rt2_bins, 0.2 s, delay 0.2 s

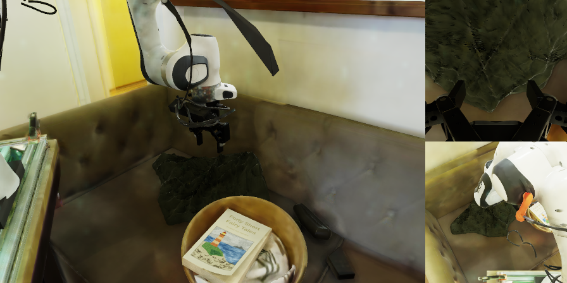R 516 259 203, 5 0 -100, 51 -86 3, 77. Camera 249 -505 663, 30 83 -48, 94 -34 -1

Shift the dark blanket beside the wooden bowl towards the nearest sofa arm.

0 128 128 128 129 128 128 0
